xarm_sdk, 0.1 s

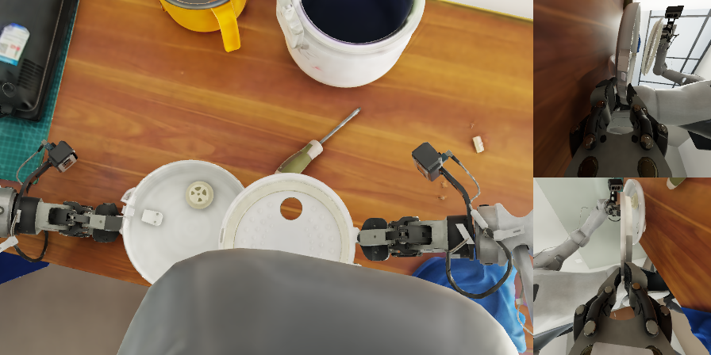R 280 -94 162, -20 93 -29, 7 -29 -96, 5. L 230 275 53, 14 -97 -20, 3 -20 98, 15. Camera 177 20 1048, 17 4 -98, 22 -98 0
right.set_servo_cartesian([280.0, -94.2, 161.8, -107.1, -0.4, 12.5])
right.set_gripper_position(33)
left.set_servo_cartesian([230.0, 275.2, 53.4, 101.7, 0.1, 8.5])
left.set_gripper_position(103)

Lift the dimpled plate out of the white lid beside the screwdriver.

right.set_servo_cartesian([289.6, -130.0, 156.9, -108.3, -0.1, 14.6])
right.set_gripper_position(0)
left.set_servo_cartesian([229.9, 275.2, 53.4, 101.7, 0.0, 8.5])
left.set_gripper_position(0)
